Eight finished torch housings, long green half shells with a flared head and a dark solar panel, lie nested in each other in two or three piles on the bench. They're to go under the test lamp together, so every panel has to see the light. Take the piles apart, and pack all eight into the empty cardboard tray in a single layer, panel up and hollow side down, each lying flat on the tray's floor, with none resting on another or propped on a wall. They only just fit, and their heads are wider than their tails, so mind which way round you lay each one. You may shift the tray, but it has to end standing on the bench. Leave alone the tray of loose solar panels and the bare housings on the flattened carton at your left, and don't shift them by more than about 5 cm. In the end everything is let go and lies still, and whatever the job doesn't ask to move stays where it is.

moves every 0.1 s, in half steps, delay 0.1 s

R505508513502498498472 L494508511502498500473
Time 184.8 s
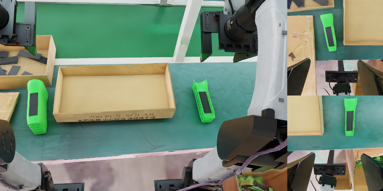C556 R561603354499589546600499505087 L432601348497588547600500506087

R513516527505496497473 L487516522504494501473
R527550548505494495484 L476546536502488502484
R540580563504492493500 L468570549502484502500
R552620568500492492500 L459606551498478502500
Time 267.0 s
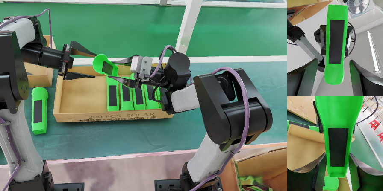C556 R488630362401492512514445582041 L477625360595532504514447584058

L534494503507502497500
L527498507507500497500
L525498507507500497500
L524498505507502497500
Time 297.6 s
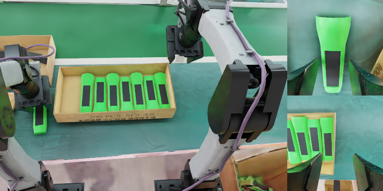C556 R544635381496589545600500509058 L425675352492594533597500524055

L496508497
L497508495
L497508495
L497506495
L498504498
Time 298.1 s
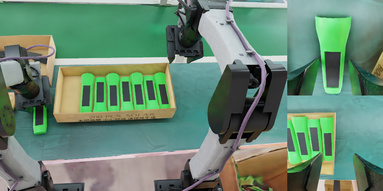C556 R544635381496589545600500509058 L425676352492594532597500524055

hold
hold
hold
hold
L500500500500498500473
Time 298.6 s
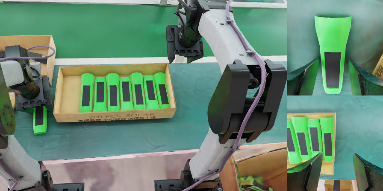C556 R544635381496589545600500509058 L425676351492594532597500524055

L500500500500498500473
L500500500500500500484
L498500500500500500489
L498500500500500500489
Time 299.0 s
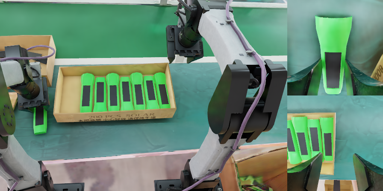C556 R544635381496589545600500509058 L425676351492594532597500524040

L500500500500500500489
L501496496498500500490
L502492492496500499490
L505480485492500498490
L507468477490500498490
L508428471488498498490
L509392463486498497490
L517346455493496505490
L526324440498496512490
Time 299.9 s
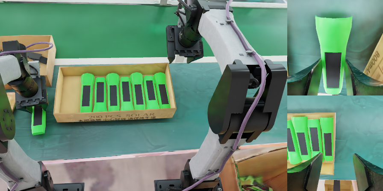C556 R544635381496589545600500509058 L426668349494596527597500524040

L560338455504502521490
L586360481508508530490
L596420548509512528490
L585462603511510525490
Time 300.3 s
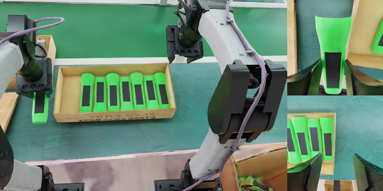C556 R544635381496589545600500509058 L438645348487593535598507517040

L557506613511502518490
L541530602509500514490
L520526565508498510490
L509512545511498506490
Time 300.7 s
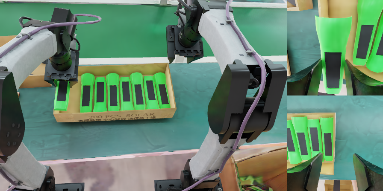C556 R544635381496589545600500509058 L450650361483593534599514509040

L500492531511496504490
L497484524511496504490
L497484516509498506490
L497486516507498506490
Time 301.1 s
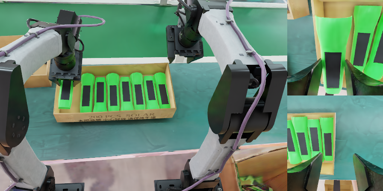C556 R544635381496589545600500509058 L451652364483592535598515510040

L497486514507498506490
L497486514507498506490
L498486512505498503490
L498488512505498503490
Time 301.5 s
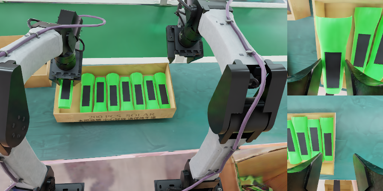C556 R544635381496589545600500509058 L451652364481591536598516510040

L498490510
L499494506
hold
hold
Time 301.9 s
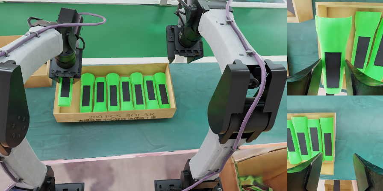C556 R544635381496589545600500509058 L450650366480590538598517511040

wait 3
L504512499496500499490
L509524498492500498490
L505542497488502500490
L500552498488502500490
L498540498492500500490
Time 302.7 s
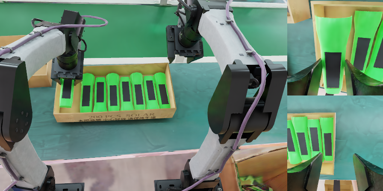C556 R544635381496589545600500509058 L451654366480592534598518511040

L495540497494500499490
L491542494
L492542490494500499490
L493546486492502500490
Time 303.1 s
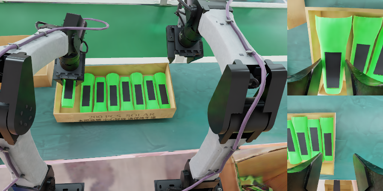C556 R544635381496589545600500509058 L451658368480592535598518511040

L493544486492502500490
L493538484492502500490
L493538482492502500490
L491536482490500500490
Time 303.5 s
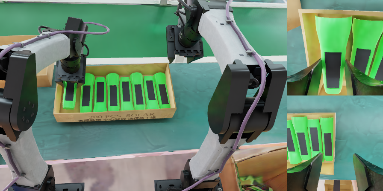C556 R544635381496589545600500509058 L451661369480592534598518511040

L492534480490500500490
L494534480490500500490
L494530478492500500490
L496530479492502500490
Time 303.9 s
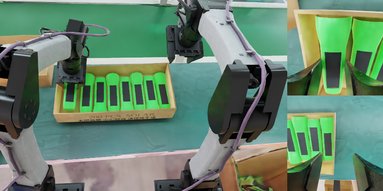C556 R544635381496589545600500509058 L451663369480592533598518510040

L498530479492502500490
L496526479492500500490
L494524478492500500490
L494524478492500500490
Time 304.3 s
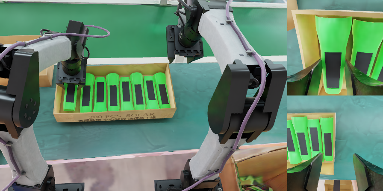C556 R544635381496589545600500509058 L451664369480592533598518510040

L494524478492500500490
L494524478492500500490
L495518483492500500490
L496510489
L499504494
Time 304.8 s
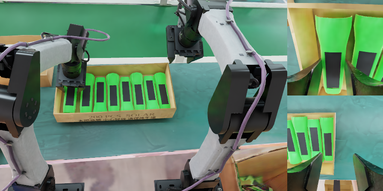C556 R544635381496589545600500509058 L451667367479593531598519510040

L499502494
L501500494
hold
hold
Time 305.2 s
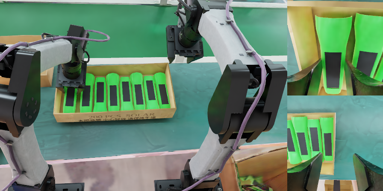C556 R544635381496589545600500509058 L451667366479593530598519510040

hold
L500498498500500498514
L500498498500500498507
hold
hold
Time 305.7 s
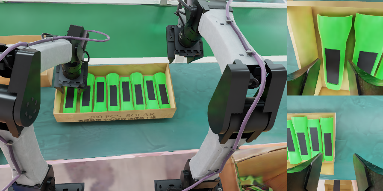C556 R544635381496589545600500509058 L451667366479593530598519510048

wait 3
L498494498
L499492496500500500500
L499484496
L499474496500500500500
L497464493498500500500
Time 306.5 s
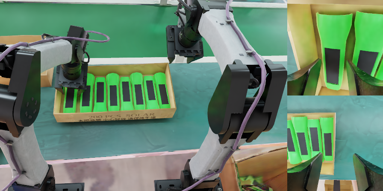C556 R544635381496589545600500509058 L451667366479593529598519510047

L498452491498500500500
L500420498500504498500
L501390504503506495500
L480364518513508484500
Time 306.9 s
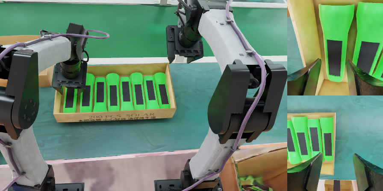C556 R544635381496589545600500509058 L451663364480594527598519508047

L454352523522508474500
L433368521524506474500
L433388519525506478500
L457422512519506486500
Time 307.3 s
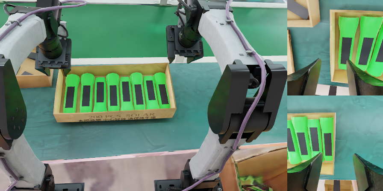C556 R544635381496589545600500509058 L442643368489592537599507512047

L474444509514504491500
L490458508511506496500
L498464510511506498500
L502466511510504500500
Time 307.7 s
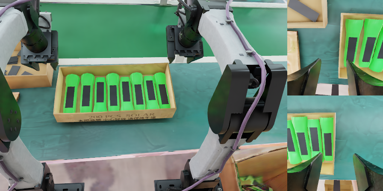C556 R544635381496589545600500509058 L437638368494591540599502512047

L502468511510502500500
L500468510510502500500
L500468510510502500500
L500470510508502500500
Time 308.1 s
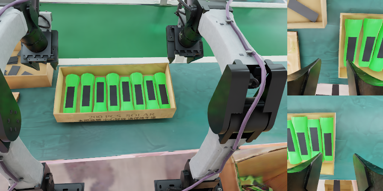C556 R544635381496589545600500509058 L437637368494591541599501511047

L499480506506502499500
L500494502
hold
L500506500
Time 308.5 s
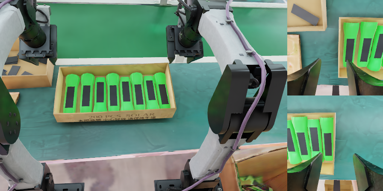C556 R544635381496589545600500509058 L437633369495589545600501510047

L500506500
L498506500
L498504500
L500504500
L500504500
L500504500
L502504500
L502504500
L500504500
L500504500
L500504500
L500504500
L500504500
L500504500
L500504500
L500504500
L500504500
L500504500
L500504498
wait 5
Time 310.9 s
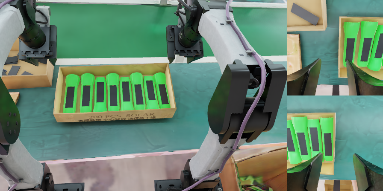C556 R544635381496589545600500509058 L437634369495590544600501510047

done
